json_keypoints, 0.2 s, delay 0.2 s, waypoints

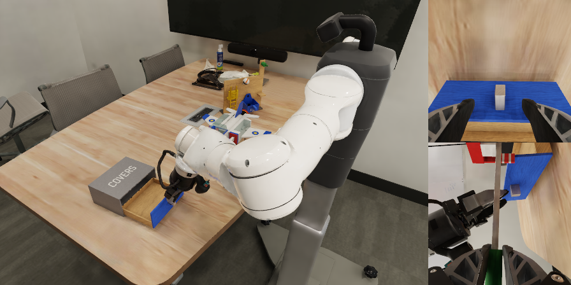R 267 196 117, 43 90 -8, -14 -2 -99, 14. L 375 323 93, 37 1 -93, -5 100 -1, 50. Camera -65 823 744, 42 -71 -56, -86 -51 0
{"right": {"points": [216.2, 87.8, 126.9, 269.8, 196.2, 133.8, 264.9, 195.5, 100.3]}, "left": {"points": [331.3, 322.2, 204.4, 373.4, 358.3, 92.4, 377.0, 288.6, 93.1]}}

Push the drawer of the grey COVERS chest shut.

{"right": {"points": [214.2, 70.5, 122.3, 271.5, 176.3, 120.8, 267.7, 176.2, 101.2]}, "left": {"points": [365.6, 319.3, 193.7, 409.5, 356.0, 82.7, 412.9, 287.1, 82.8]}}
